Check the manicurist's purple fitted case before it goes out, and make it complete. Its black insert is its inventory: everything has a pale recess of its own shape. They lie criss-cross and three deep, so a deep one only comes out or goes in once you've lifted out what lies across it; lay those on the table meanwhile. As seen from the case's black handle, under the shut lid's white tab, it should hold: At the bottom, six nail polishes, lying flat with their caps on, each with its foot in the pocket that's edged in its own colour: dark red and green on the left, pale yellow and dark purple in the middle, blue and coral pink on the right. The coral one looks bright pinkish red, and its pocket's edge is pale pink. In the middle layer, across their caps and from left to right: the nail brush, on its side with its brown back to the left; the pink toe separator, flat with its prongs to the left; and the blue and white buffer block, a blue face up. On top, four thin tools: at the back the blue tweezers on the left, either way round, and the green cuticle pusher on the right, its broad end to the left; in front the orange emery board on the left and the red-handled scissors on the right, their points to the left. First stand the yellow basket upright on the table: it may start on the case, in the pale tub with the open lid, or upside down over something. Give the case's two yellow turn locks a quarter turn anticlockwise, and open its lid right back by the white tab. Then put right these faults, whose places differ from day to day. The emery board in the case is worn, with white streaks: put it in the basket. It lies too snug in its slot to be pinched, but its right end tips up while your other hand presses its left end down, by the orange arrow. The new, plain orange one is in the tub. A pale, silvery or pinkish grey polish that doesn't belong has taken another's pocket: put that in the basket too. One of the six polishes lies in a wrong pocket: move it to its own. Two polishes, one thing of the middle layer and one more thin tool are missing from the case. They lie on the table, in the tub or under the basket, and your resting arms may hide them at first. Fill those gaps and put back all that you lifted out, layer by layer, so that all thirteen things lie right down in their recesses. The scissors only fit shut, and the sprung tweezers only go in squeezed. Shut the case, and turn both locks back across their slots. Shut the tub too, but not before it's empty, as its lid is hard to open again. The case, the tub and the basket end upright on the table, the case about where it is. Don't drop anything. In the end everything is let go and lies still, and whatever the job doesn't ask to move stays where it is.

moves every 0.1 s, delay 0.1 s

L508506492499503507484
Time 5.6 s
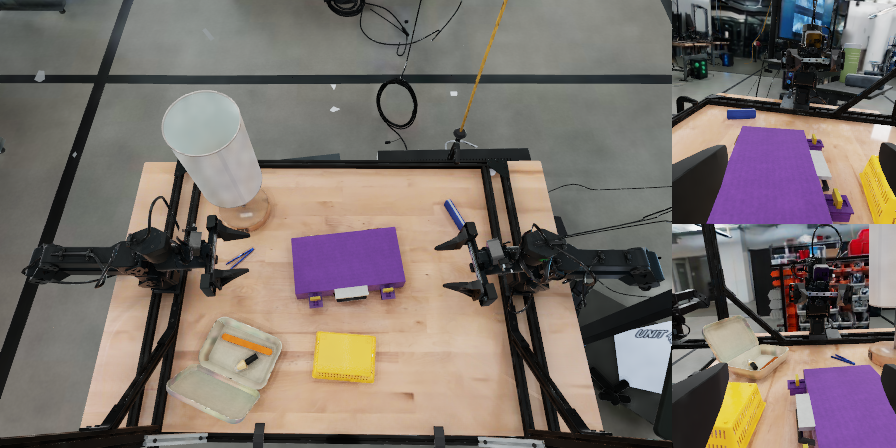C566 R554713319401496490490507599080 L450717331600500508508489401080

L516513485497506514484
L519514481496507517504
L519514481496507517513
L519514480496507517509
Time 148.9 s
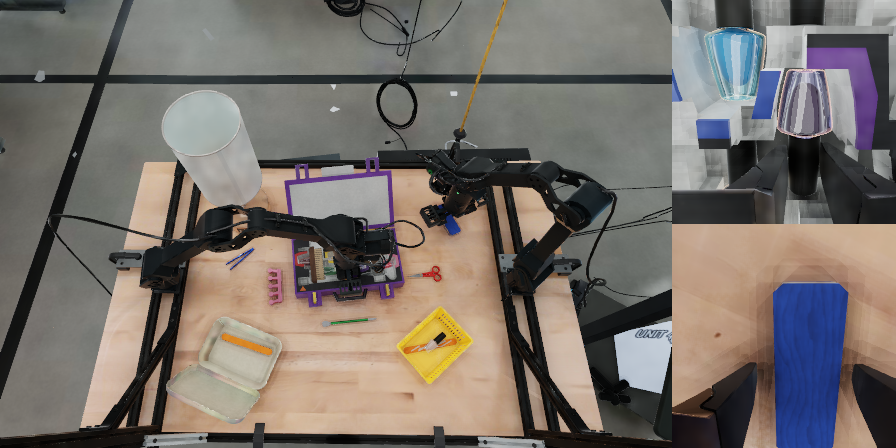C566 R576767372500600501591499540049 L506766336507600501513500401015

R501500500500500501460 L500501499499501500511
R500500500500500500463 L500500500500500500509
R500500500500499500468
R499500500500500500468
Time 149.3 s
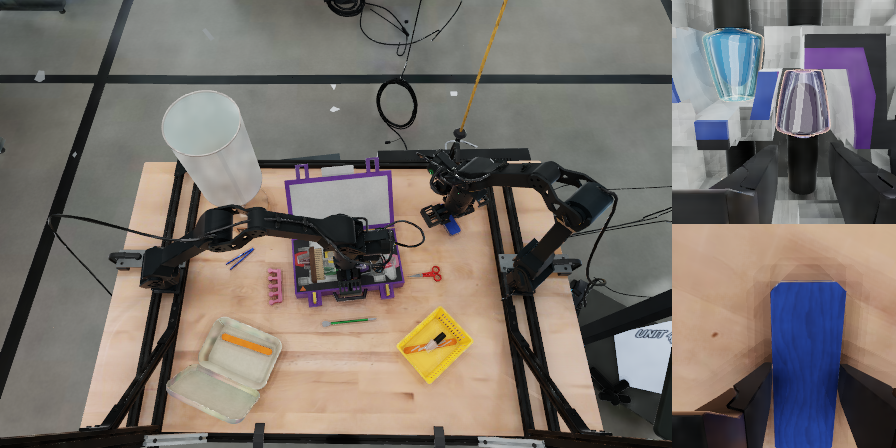C566 R577767372500600501591500540033 L506766336507600501512500401025

R499500500500500500468
R500494501 L500485500
R500490500 L499470500
R499488500 L499463500
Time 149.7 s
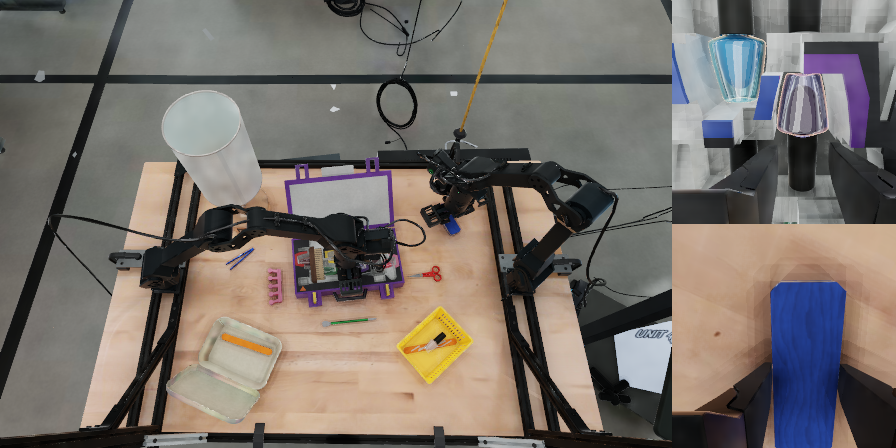C566 R576765372500600501591500541033 L506760336507600501512500401025

R493480496500502501490 L489478497499496500525
R487471491500504501490 L479491495498491501525
R483466489500505501490 L474498494498488501515
R490480493499503500490 L484499496499493501500
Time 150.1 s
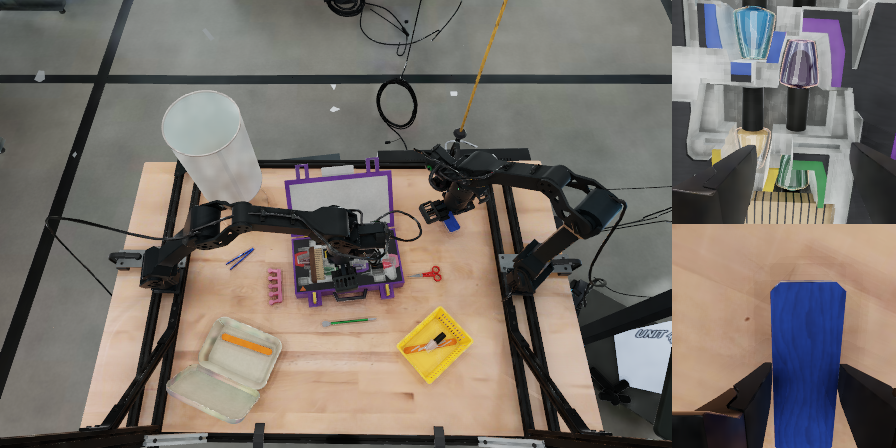C566 R573755369500600501593500537033 L499754335506600500522499403049

R484487491500503500490 L483500496499493501500
R476489485500504500490 L476501494499490501500
R472487483500505501490 L473501494499488501500
R473493483499505501490 L475501493499489501500
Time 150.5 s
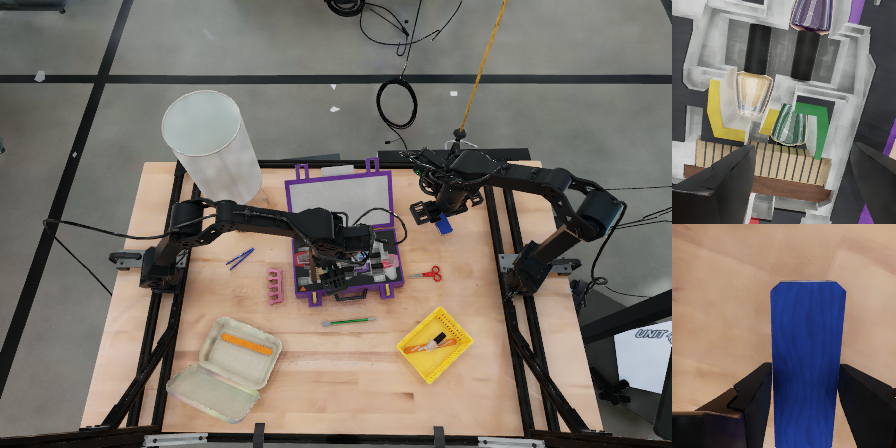C566 R563750364500600501595500531033 L489754332505600500536499407049

R470498482499505500490 L475501494499489501500
R468500480499505500490 L475502494499489501500
R479499487500504501490 L483501496499493501500
R479499487500503501490 L483501496499493501500
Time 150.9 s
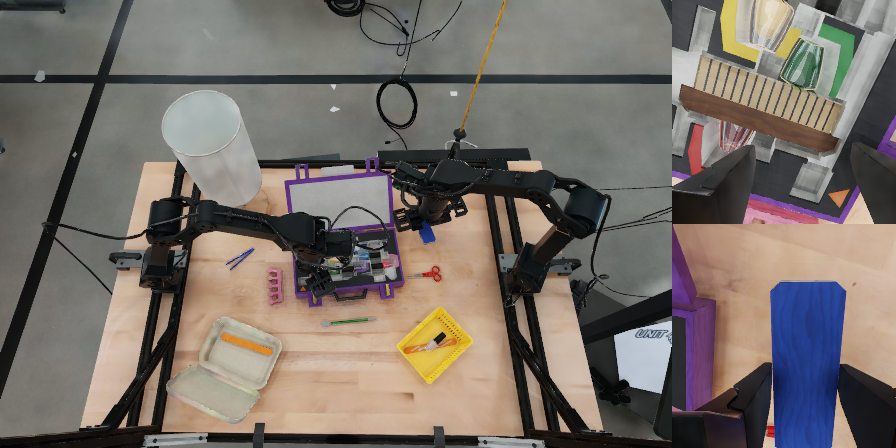C566 R554750358500600500597500526033 L481754330503600500547499412049

R474499485500504500490 L479501494499490501500
R467498480500505500490 L474501494499488501500
R479499487499503500490 L484500496499492501500
R483499490499503500490 L479501495499491501500
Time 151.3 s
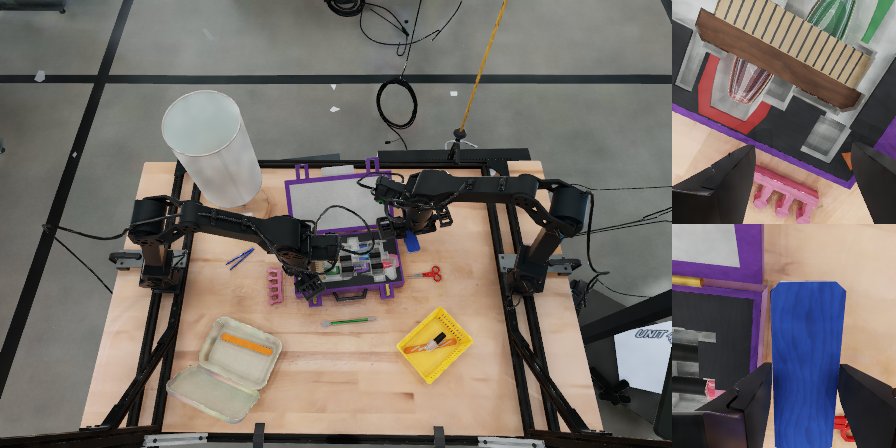C566 R544750352500600500598500521033 L473754329502600500558499419049

R482499489 L470501493499487501500
R484499490500502500490 L475502494499489501500
R484500490500503500490 L475501494499489501500
R481499489500503501490 L470501492499487501500
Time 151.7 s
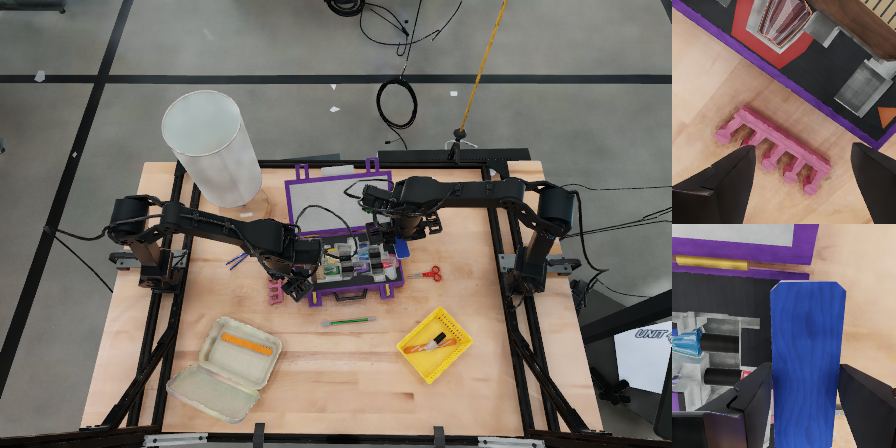C566 R538750349501600500598499518033 L463754326501600500569499427049

R485499490 L474502493500489502500
R484503490499502500490 L490500497499472501500
R482506490500503500490 L499500500498458500500
R486505491 L500500501498463500500
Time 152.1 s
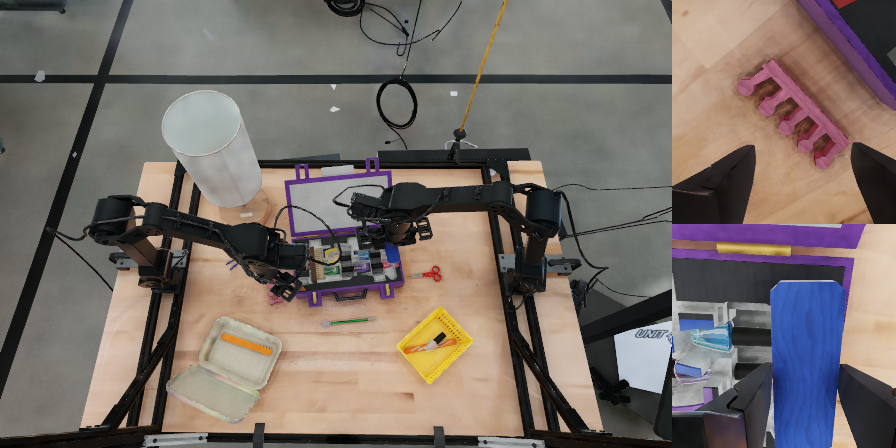C566 R531751344501600500599499515033 L456754324500600500592500460049

R489504494500502500490 L500500500498461500500
R489504494499502500490 L500500500498452500500
R492502496 L499500500499464500500
R496501497 L500504500500487500500
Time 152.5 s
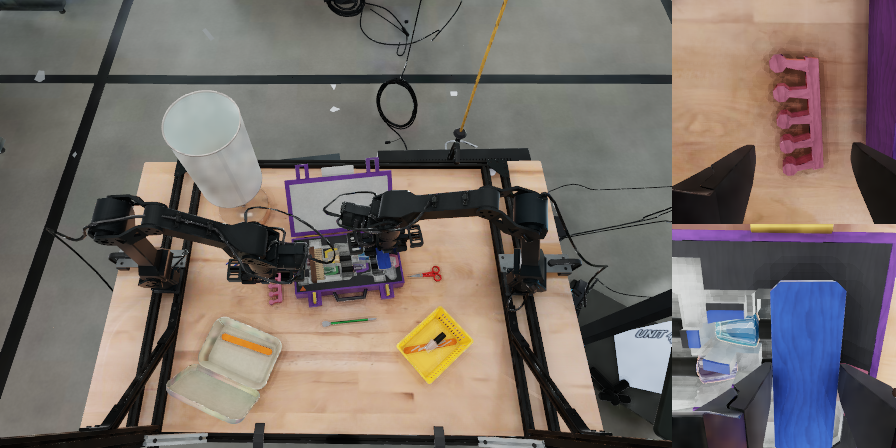C566 R527753342501600500599499512033 L456754324500600500599500515049

R496501498 L500508500
R496501497 L500509500
R496500497 L500507500
R497501498 L500506500
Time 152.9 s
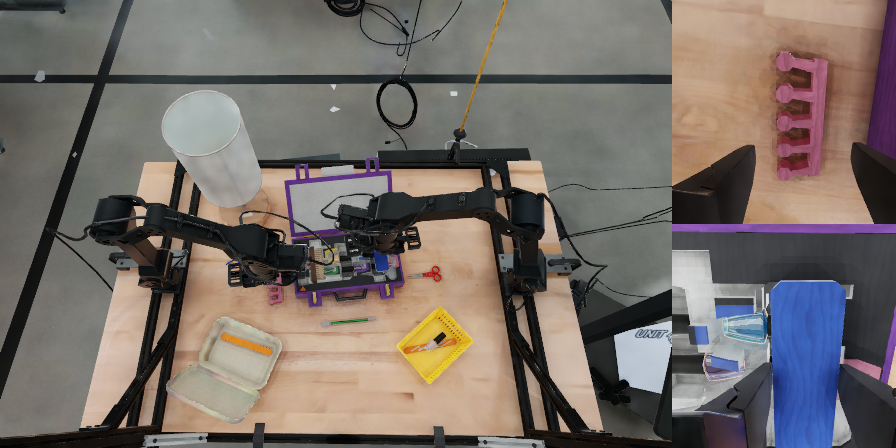C566 R526754342501600500599499512033 L456756323500600500599500513049

R497500499500501500490 L500506500
R497500499 L500506500
R497500498 L500505500
R498501499 L500504500
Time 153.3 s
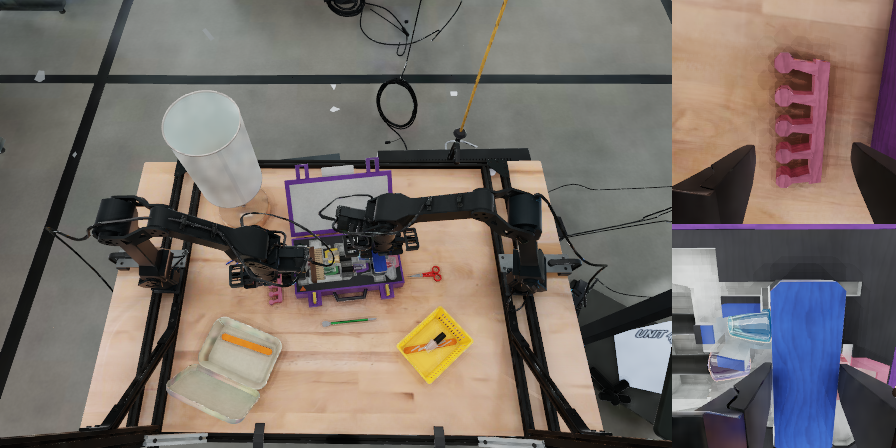C566 R525754341501600500599499512033 L456758323500600500599500513049

L500502500
hold
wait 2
R499500500500501501490
hold
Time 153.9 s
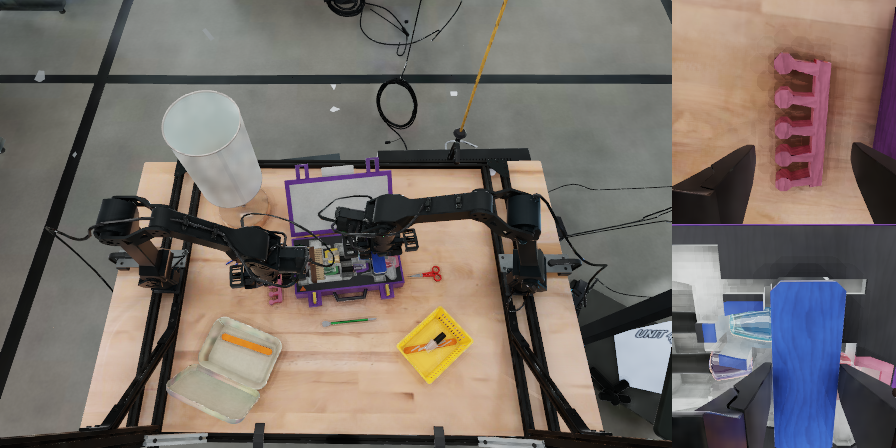C566 R525754341501600500599499511033 L456759323500600500599500513049

R500502500
R500504500
R500505500
R500505500
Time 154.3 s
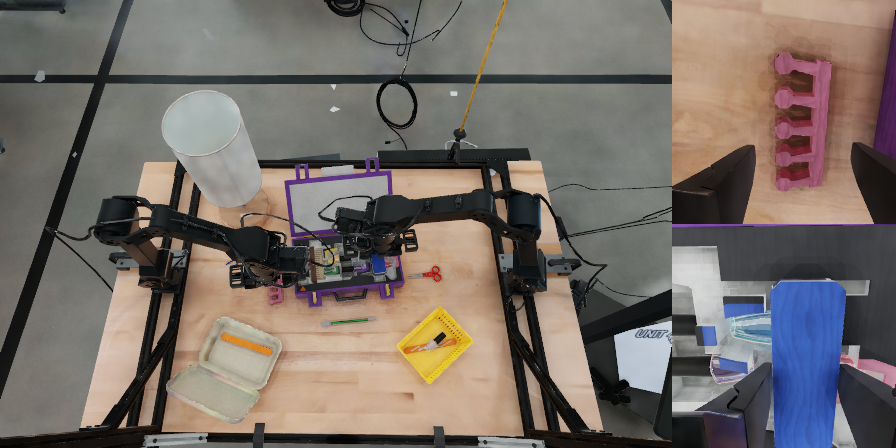C566 R524756341500600500599500511033 L456759323500600500599500513049

R500506499
R500506499
R500505500
R500505500
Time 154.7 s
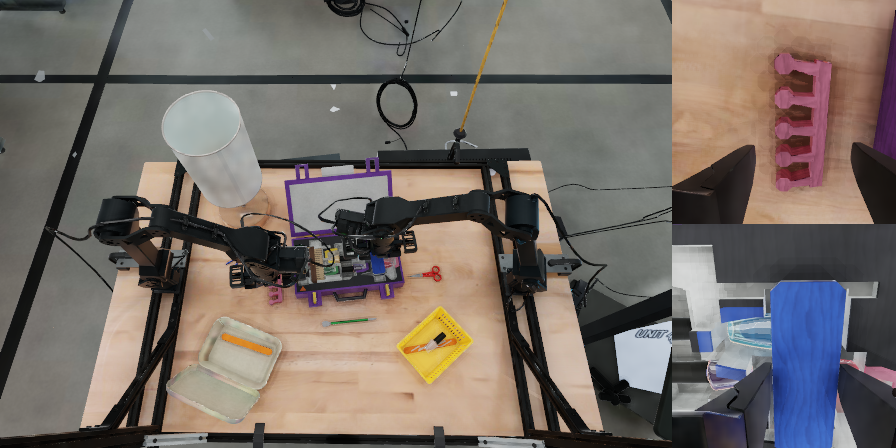C566 R524757341500600500599500511033 L456759323500600500599500513049

R500505499
R500506499
R500505500
R500506500
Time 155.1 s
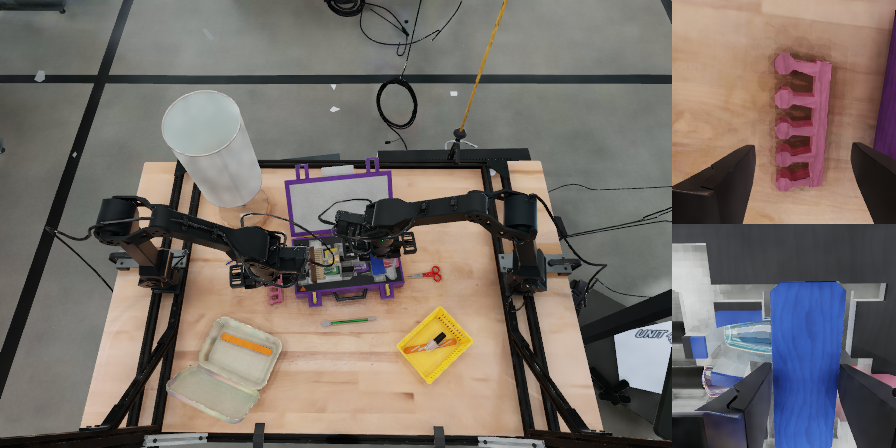C566 R524760341500600500599500511033 L456759323500600500599500513049

R500503500
hold
hold
hold
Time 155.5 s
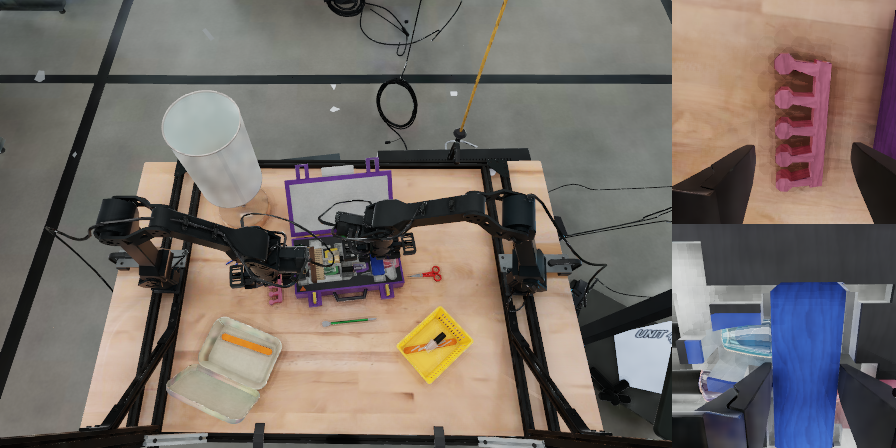C566 R524760341500600500599500511033 L456759323500600500599500513049

L500507500
L500512500
L501513500
L501510501
L501508501
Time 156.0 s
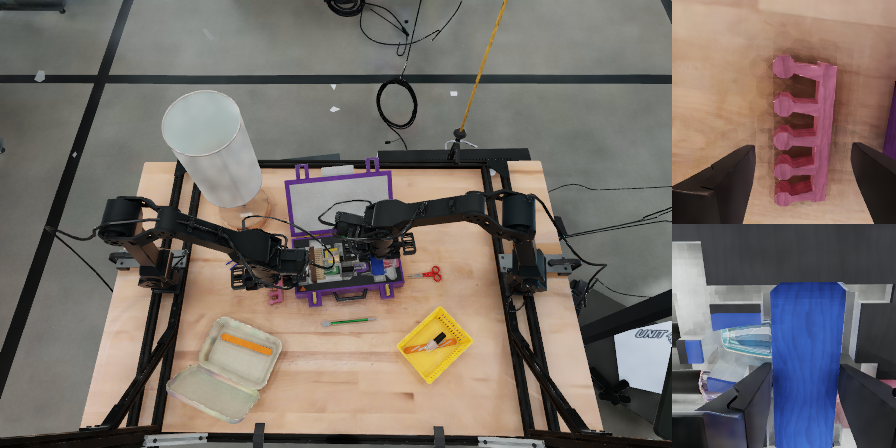C566 R524760341500600500599500511033 L456763324500600500599500513049

L500507501500501500500
L500506500
L500505500
L501505500
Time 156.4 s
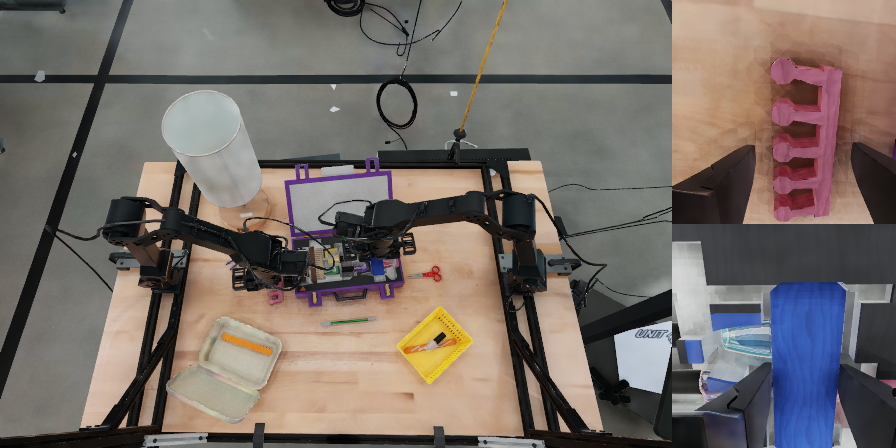C566 R524760341500600500599500511033 L456766324500600500599500512049

L501505500
L500504500
hold
hold
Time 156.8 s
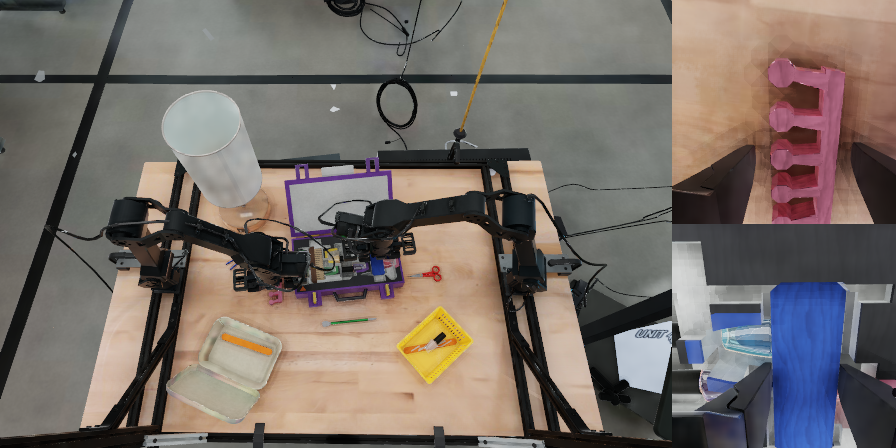C566 R524760341500600500599500511033 L456767324500600500599500512049

hold
hold
R501501500500501500514 L500500500500500500460
R500500500500500500508 L500500500500500500460
R500500500500500500506 L500500500500500500463
